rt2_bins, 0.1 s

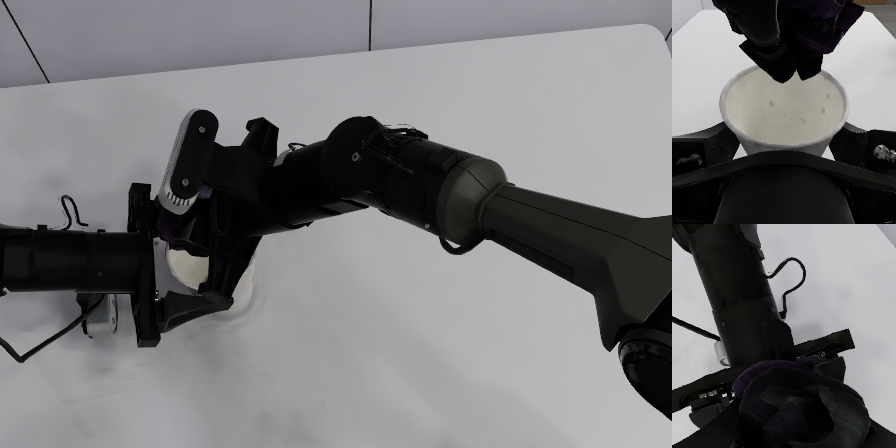R 353 58 177, 28 69 -67, 93 -37 0, 32. L 352 45 76, -1 -92 -39, -100 2 0, 76. Camera 7 -15 838, 43 -8 -90, -17 -98 0

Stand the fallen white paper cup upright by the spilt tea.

0 128 128 125 128 129 128 255 128 128 129 128 128 128 71
